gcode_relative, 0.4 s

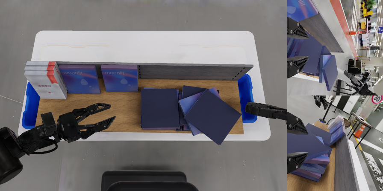R 349 -351 306, 31 86 -40, 40 -50 -76, 39. L 320 121 315, 42 -87 -27, -90 -44 1, 37. Camera 165 3 1002, 30 1 -95, 2 -100 0

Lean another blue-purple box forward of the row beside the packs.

T1 G91 G1 X-13.6 Y-23.6 Z-16.2 A13.1 B8.2 C-4.8 S38.3
T2 G91 G1 X0.0 Y0.0 Z0.0 A0.0 B0.0 C0.0 S38.4
